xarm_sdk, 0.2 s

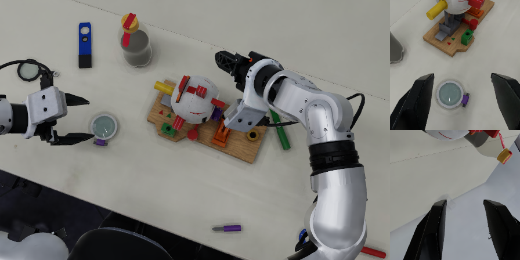R 399 -10 208, 41 63 -66, -24 77 59, 35. L 247 200 129, 39 -71 -58, -87 -49 1, 56. Camera 84 -55 941, 24 8 -97, 31 -95 0
right.set_servo_cartesian([398.7, -10.2, 207.6, 138.0, 28.1, 174.3])
right.set_gripper_position(360)
left.set_servo_cartesian([246.5, 200.3, 129.4, 178.6, -54.5, -59.5])
left.set_gripper_position(584)

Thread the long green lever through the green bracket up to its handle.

right.set_servo_cartesian([389.9, -35.0, 200.4, 149.3, 28.5, 185.6])
right.set_gripper_position(364)
left.set_servo_cartesian([246.3, 200.1, 129.6, 178.6, -54.5, -59.6])
left.set_gripper_position(598)
